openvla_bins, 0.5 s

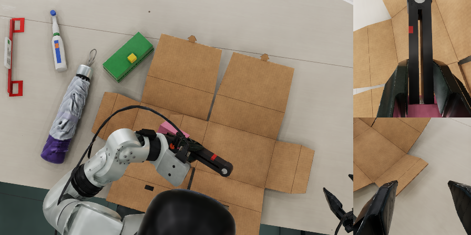R 317 133 785, -38 -58 72, 90 -43 13, 56. L 42 73 853, 83 12 55, -40 82 42, 23. Camera 922, 0 -22 -98

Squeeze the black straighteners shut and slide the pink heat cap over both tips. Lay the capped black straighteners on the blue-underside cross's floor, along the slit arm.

127 128 128 129 125 127 175 107 124 137 75 91 111 17
